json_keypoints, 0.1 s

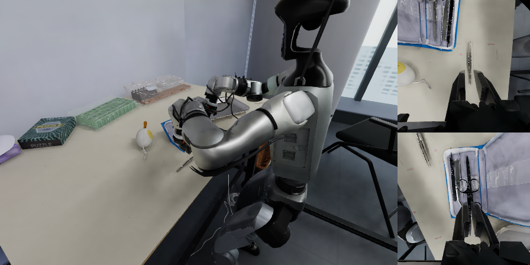R 315 -41 51, 14 39 -91, 92 -39 -2, 5. L 267 140 59, 10 -27 -96, -99 11 -13, 17. Camera -26 552 442, 44 -73 -53, -86 -52 0
{"right": {"points": [297.4, -87.3, 159.9, 303.1, -36.1, 50.7, 326.4, -45.9, 50.3]}, "left": {"points": [255.1, 172.3, 174.0, 248.5, 141.9, 56.7, 284.6, 137.8, 61.5]}}

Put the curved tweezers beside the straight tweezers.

{"right": {"points": [277.2, -137.1, 161.7, 289.9, -86.7, 53.0, 307.7, -95.7, 52.8]}, "left": {"points": [279.1, 127.9, 177.4, 264.5, 98.9, 60.4, 299.9, 91.9, 63.4]}}
